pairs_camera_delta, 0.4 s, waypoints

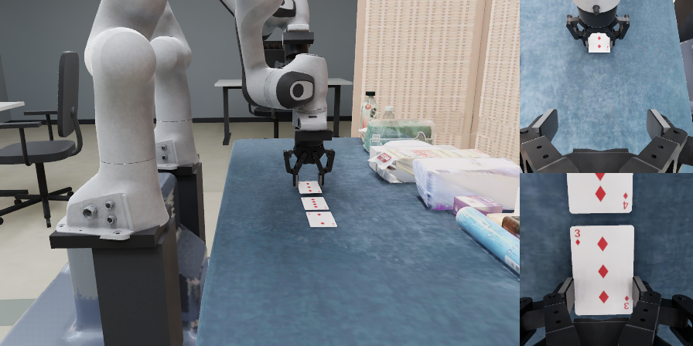R 131 25 1153, 1 96 28, -100 2 -1, 53. L 116 -248 1301, 1 97 -23, -100 1 0, 85. Camera 366, -1 -96 -28

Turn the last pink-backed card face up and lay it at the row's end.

R: position x=+1 y=+4 z=-1 rotation rx=+0.4 ry=+0.2 rz=-0.1 grip=-40 | L: position x=+0 y=-1 z=+5 rotation rx=+0.5 ry=-0.5 rz=-0.3 grip=-1
